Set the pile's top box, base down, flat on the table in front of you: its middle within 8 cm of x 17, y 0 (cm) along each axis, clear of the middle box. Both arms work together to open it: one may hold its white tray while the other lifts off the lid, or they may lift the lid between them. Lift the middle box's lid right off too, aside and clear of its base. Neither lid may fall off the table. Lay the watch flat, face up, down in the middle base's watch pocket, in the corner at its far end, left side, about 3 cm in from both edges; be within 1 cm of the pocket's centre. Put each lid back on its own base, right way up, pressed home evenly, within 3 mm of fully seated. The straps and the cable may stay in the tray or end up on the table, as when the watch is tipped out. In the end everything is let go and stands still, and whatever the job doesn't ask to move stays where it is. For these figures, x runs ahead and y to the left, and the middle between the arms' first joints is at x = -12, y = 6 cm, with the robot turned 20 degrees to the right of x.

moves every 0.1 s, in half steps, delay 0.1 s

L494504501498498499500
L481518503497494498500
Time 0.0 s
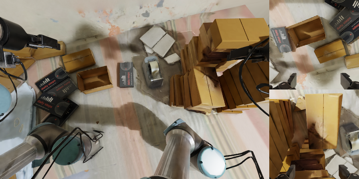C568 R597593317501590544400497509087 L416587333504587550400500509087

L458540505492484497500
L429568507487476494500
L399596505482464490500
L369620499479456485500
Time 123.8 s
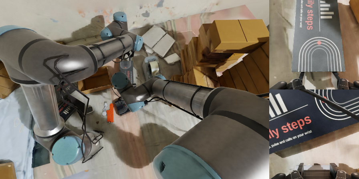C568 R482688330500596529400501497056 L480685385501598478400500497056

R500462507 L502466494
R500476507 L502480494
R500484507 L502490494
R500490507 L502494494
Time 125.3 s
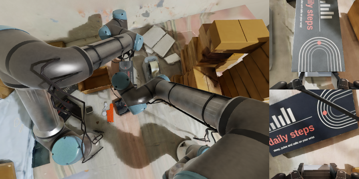C568 R483682325499596528400500496056 L480680380501597477400500496056

R511490459 L508500447
R512490458498498499500 L507502444496496499500
R511490456 L507502444494496498500
R511490456497496500500 L507502444494496498500
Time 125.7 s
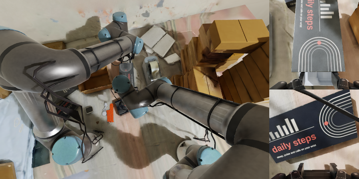C568 R484681320499596526400500495056 L481680375501597476400500495056

R511490456 L507502444494496498500
R511492456 L507502444496498499500
R511492456497496500500 L508502442496498499500
R512492455 L508502442496498499500
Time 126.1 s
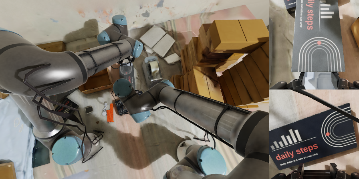C568 R485681314499597525400500493056 L481680369502597475400500493056

R512492455 L508502442496498499500
R514492456498498499500 L508502442494496498500
R511494456498498499500 L508502442494496498500
R511494456498496499500 L507502444494496498500
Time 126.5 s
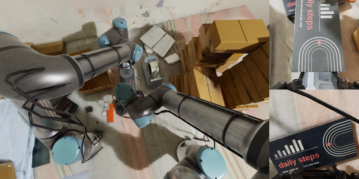C568 R487680308499597524400501492056 L482681363502596474400500492056

R511494456 L507502444494496501500
R511494456499496502500 L507504444494498501500
R511494456 L508504442494498501500
R511494456497498500500 L508504442496498499500
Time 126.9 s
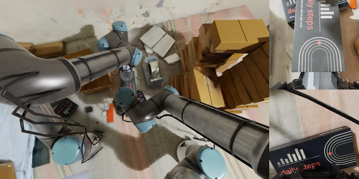C568 R488680302499597522400501490056 L483681357503596472400500490056

R512496455 L508504442494496498500
R512496455497498500500 L508504442494496498500
R512496455 L508504442494496498500
R511496456497496500500 L508504442496496499500
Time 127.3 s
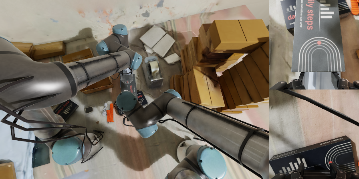C568 R489680296498598521401501489056 L483682351503596471401500489056

R511496456 L507504444
R511496456 L507506444496498499500
R511496456498496499500 L507506444496498499500
R511496456 L507506444494498498500
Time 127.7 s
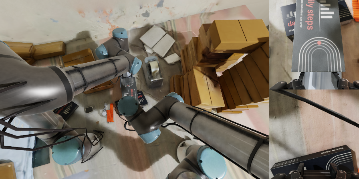C568 R491680290498598519401501488056 L484682345504595470401500488056

R511498456 L507506444494496498500
R512498458497498500500 L507506444494496498500
R512498458 L507506444494496498500
R512498458497496500500 L508506442496496499500
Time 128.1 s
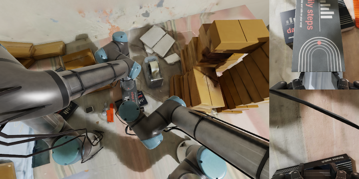C568 R492680285498598518401501486056 L484683339505595468401501486056

R510498465 L506506453
R508500467 L506508453
R508502467 L507508451496498499500
R509502462500498500500 L507510449
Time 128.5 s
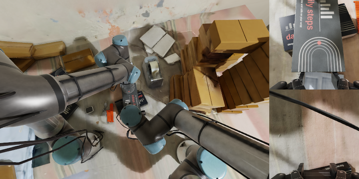C568 R493680280498599517401501485056 L485684334506594468401501485056

R510504461497498500500 L508510447494498498500
R509504460 L508512447494498498500
R508506471 L506512456
R505508482 L506514467
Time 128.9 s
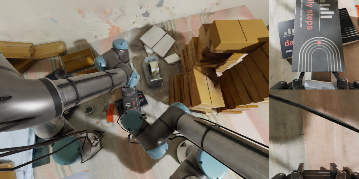C568 R494681275498599515401501484056 L485685329506594466401501484056

R503508492 L503512478
R501506498 L503510485
R501502496 L501506496
R501498491 L500504503
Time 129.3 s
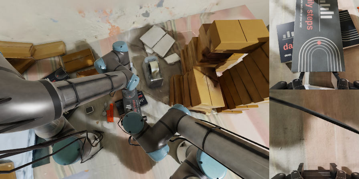C568 R495682272498599515401501484056 L486687327507594466401501484056

R501478488 L500484507
R502458487 L499462512
R503434485 L498434513
R502412487 L498412513
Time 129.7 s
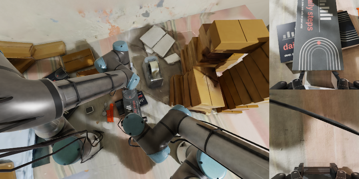C568 R495680271498599515401500484056 L486686327506593465401501484056

R501426491 L499418504500496503500
R502446494 L501432496500494503500
R502468497 L501448488500492503500
R501484498 L503460482499490504500
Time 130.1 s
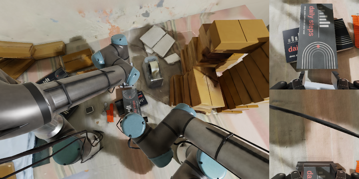C568 R495671270498599515401500484056 L485677328506593465402500483056

R500492500 L504468481500490503500
L504474481500492503500
L503478482499492502500
L501482481499494502500
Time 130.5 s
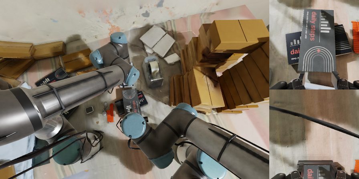C568 R495669270498599515401500484056 L486673326506594465402499479056

L501484484499494502500
L501486484499494502500
L502486487499494502500
L502488487
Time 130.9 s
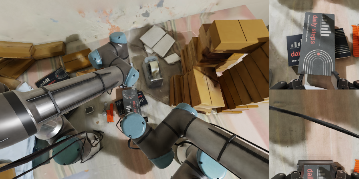C568 R495669270498599515401500484056 L486671324507593465403498476056

L501488488499496502500
L501490488
L501490491500496503500
L501492491
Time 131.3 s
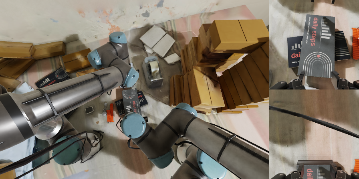C568 R495669270498599516401500484056 L486669323507593465403497474056

L501492491
L500494493
L500494493499498502500
L500494493
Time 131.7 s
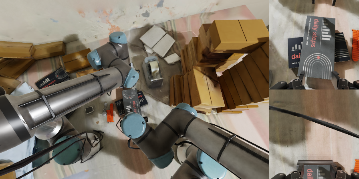C568 R495670270498599515401500484056 L486669322506593465404497473056

L500492493
L500492493499496502500
L502492494
L502492494
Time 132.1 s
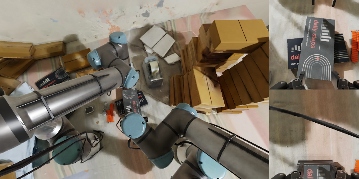C568 R495670270498599515401500484056 L486668321506593465404496472056

L502492494
L502494494499468512500
L501494496497440522500
L501496496494414533500
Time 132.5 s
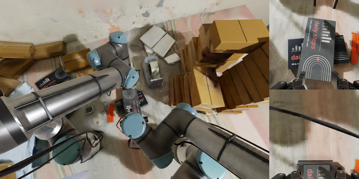C568 R495670270498599515401500484056 L486667321506593465405494468056

L500498497493396539500
L501498498492386543500
L500500497492382543500
L501500498493408534500
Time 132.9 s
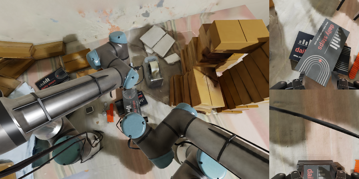C568 R495670270498599515401500484056 L486667321506593465427480434056

L500500497496438524500
L501498498498464513500
L501498498498482506500
L501498498500492503500
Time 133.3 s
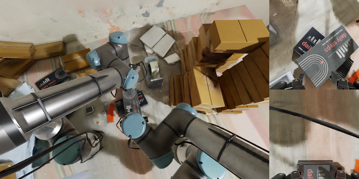C568 R495670270498599515401500484056 L486667320506593465454471416056

hold
hold
hold
hold
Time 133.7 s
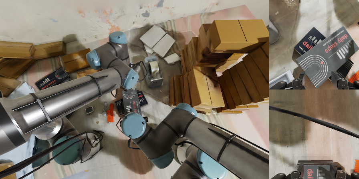C568 R495670270498599515401500484056 L486667320506593465456471415056

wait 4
L490496498500498500500
L459488489504488505500
L416478473509476508500
L366470455514460515500
L319470435521444519500
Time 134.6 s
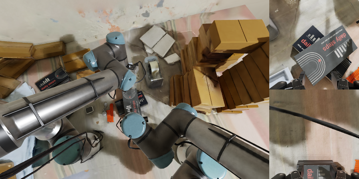C568 R495670270498599515401500484056 L482666319506594467460472413056

L282478414526430523500
L259498398530420523500
L310506416523434519500
L309526411525432517500
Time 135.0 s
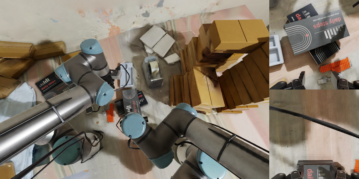C568 R495670270498599515401500484056 L458662310505597478486479403056

L313546409526430515500
L312564406526426515500
L321576410527426514500
L350576422524434512500
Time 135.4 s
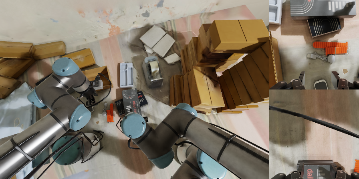C568 R495670270498599515401500484056 L435666299503599490516490402056

L387564441519448508500
L427546461511466505500
L459528479508480503500
L478516490503490502500
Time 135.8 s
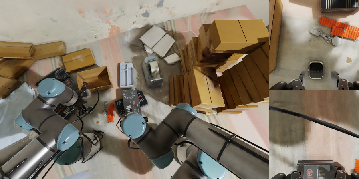C568 R495670270498599515401500484056 L421674291501600499538499408056

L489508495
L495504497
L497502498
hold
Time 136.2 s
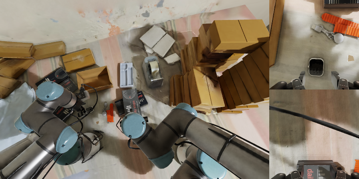C568 R495670270498599515401500484056 L419675290500600500541500409056

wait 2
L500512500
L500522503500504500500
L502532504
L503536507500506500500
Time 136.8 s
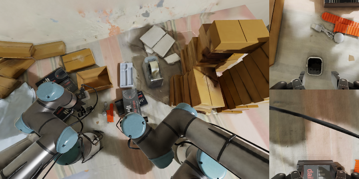C568 R495670270498599515401500484056 L419677290500600500541500409056

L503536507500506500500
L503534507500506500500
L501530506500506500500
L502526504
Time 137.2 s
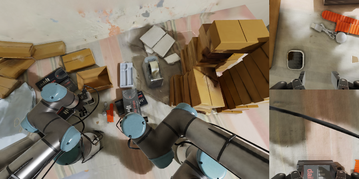C568 R495670270498599515401500484056 L419681291500600500539500408056

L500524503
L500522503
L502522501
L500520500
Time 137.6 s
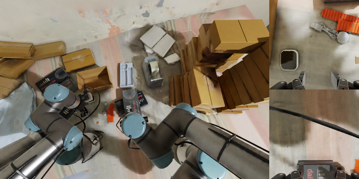C568 R495670270498599515401500484056 L419684291500600500537500407056

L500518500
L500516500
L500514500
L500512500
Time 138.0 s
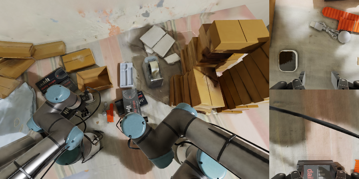C568 R495670270498599515401500484056 L419686291500600500537500407056

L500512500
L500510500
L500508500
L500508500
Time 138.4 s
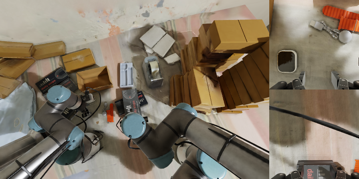C568 R495670270498599515401500484056 L419687291500600500537500407056

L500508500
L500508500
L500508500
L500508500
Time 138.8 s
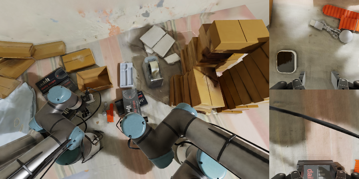C568 R495670270498599515401500484056 L419688291500600500537500407056

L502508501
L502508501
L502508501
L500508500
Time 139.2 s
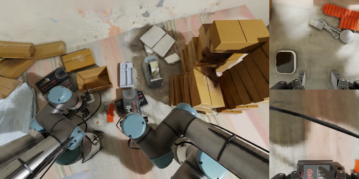C568 R495670270498599515401500484056 L419689291500600500537500407056

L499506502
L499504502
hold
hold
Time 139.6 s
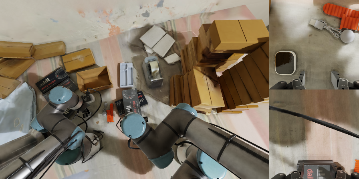C568 R495670270498599515401500484056 L419690292500600500537500407056

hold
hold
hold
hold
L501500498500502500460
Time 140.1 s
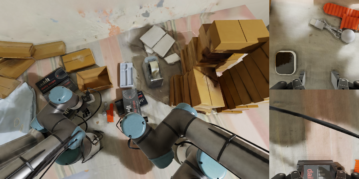C568 R495670270498599515401500484056 L419690292500600500537500407056

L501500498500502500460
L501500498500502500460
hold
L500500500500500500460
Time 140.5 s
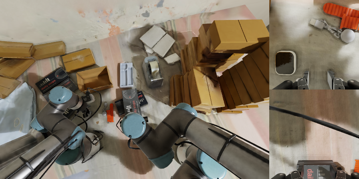C568 R495670270498599515401500484056 L419690292500600500537500407034

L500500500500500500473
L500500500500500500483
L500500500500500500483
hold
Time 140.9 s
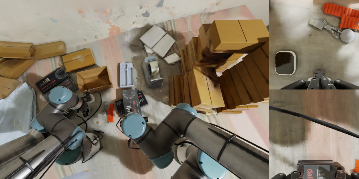C568 R495670270498599515401500484056 L419690292500600500536500407001

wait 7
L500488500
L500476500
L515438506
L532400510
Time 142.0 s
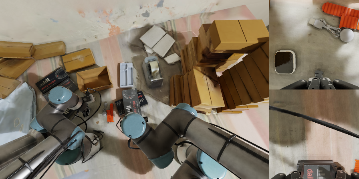C568 R495670270498599515401500484056 L419689291500600500536500407000

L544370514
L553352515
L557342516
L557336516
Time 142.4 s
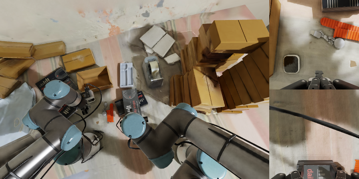C568 R495670270498599515401500484056 L424676293500600500536500407000

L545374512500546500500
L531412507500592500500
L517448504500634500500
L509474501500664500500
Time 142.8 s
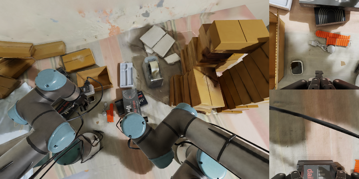C568 R495670270498599515401500484056 L429660294500600500522500402000

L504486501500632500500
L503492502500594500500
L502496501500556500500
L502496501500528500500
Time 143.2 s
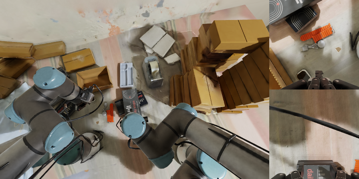C568 R495670270498599515401500484056 L430658294500600500467500406000

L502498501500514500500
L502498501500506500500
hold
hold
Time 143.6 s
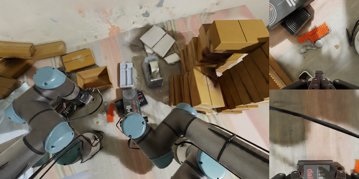C568 R495670270498599515401500484056 L430658294500600500459500409000

hold
L497508508502510501514
L493518514505520503511
L487526518508530506511
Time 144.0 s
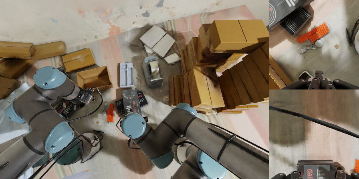C568 R495670270498599515401500484056 L430658295499600500458500409000

L482536522509536508522
L481538523510538510510
L481540523510540510511
L481540523510540510523
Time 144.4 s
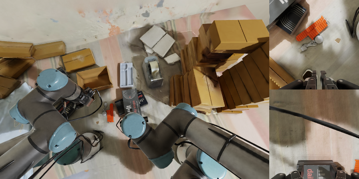C568 R495670270498599515401500484056 L428661297497600504446502416016

L481542523510540510512
L481542523510540510511
L485532519507532507511
L486532517507530507512
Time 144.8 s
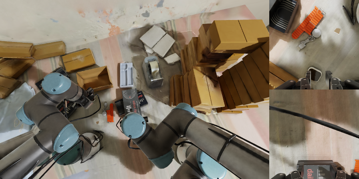C568 R495670270498599515401500484056 L426666300494599509432503426033

L486530517507530507511
L486530517507530507512
L486528517507528507511
L487528515507526507512
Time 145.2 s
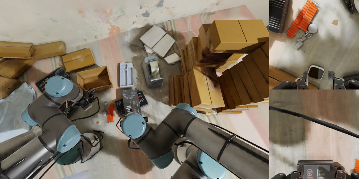C568 R495670270498599515401500484056 L425670302493599513423503436044

L487526515505524506511
L488524514505522506511
L489522512505522506511
L489522512505520503500
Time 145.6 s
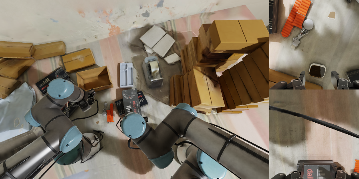C568 R495670270498599515401500484056 L423673304491598516417502444056

L490520510505518503500
L492516509503514502500
L493514507503512502512
L493514507502512504512
